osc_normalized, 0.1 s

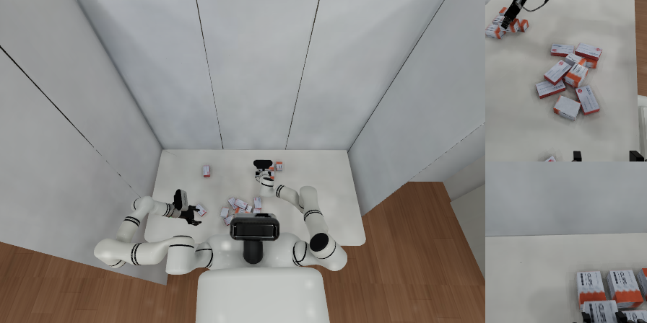R 535 -79 63, 63 -1 -78, -2 -100 0, 32. L 241 267 159, 12 -53 -84, -98 -21 0, 58. Camera -159 16 1396, 50 2 -87, -1 -100 -2

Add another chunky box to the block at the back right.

[0.003, -0.003, -0.024, 0.001, 0.003, 0.005, 0.30, 0.000, 0.000, 0.000, 0.000, 0.000, 0.000, -1.00]
